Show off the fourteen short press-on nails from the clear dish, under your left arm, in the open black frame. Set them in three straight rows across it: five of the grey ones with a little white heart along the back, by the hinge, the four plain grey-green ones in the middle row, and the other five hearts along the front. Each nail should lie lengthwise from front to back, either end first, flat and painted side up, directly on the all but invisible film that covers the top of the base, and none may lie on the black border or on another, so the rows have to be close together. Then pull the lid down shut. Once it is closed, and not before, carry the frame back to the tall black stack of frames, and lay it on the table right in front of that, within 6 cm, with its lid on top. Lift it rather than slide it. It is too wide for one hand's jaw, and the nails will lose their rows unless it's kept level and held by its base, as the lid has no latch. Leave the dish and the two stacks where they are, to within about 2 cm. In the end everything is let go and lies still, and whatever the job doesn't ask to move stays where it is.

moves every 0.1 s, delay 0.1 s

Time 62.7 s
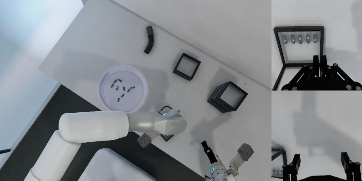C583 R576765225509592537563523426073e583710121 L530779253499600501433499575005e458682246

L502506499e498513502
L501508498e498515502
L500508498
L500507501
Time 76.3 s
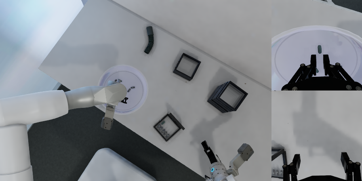C583 R576765225509592537563523426073e583710121 L481782278499600500404499527013e414678257

L499508500500496500500
L499506500500497500500
L499504499
L500502499
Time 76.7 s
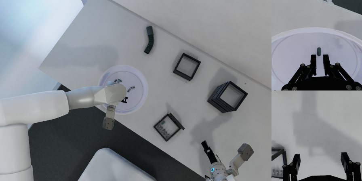C583 R576765225509592537563523426073e583710121 L481784278500600501403499523013e414679257

hold
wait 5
L500505500
L501510499500499500500
L500510499
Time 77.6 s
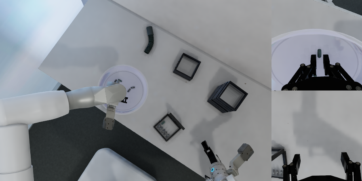C583 R576765225509592537563523426073e583710121 L481786278500600501403500522013e415680257

L500508500
L499507501
L498507500
L498506499500500501495
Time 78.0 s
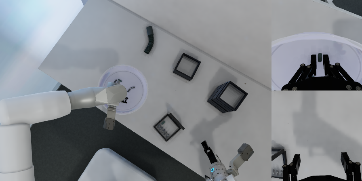C583 R576765225509592537563523426073e583710121 L481788278500600501402500522012e416681257

L497506498
L498505497e498506500
L497505497e497506500
L497505497
